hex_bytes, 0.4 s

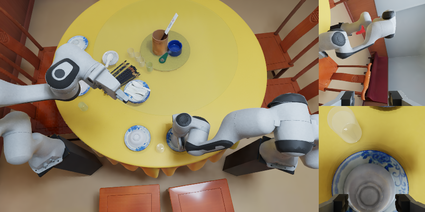R 98 1170 304, -1 100 0, -13 -1 99, 56. L -133 680 312, 77 32 -56, 19 -94 -27, 40. Camera 1264, -1 92 39, 100 1 0

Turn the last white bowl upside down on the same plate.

7C87F05D58118167FE45B8008008008008008007A6
